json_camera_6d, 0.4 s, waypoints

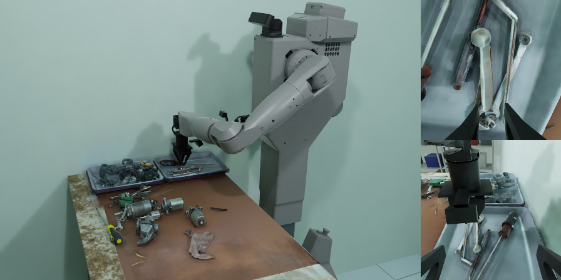R 1 -21 2119, -91 32 -26, -36 -32 88, 89. L -136 109 2052, 0 94 35, 47 31 -83, 24. Camera 868, 0 -94 -34
{"right": {"position": [0.001, -0.021, 2.119], "rotation": [-0.200, -0.891, -0.408, -0.364, -0.319, 0.875], "gripper": 0.089}, "left": {"position": [-0.136, 0.109, 2.052], "rotation": [0.885, -0.163, 0.436, 0.466, 0.311, -0.828], "gripper": 0.024}}

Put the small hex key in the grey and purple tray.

{"right": {"position": [0.001, -0.021, 2.119], "rotation": [-0.200, -0.891, -0.408, -0.365, -0.319, 0.875], "gripper": 0.089}, "left": {"position": [-0.182, 0.165, 1.894], "rotation": [0.738, -0.229, 0.634, 0.675, 0.251, -0.694], "gripper": 0.024}}
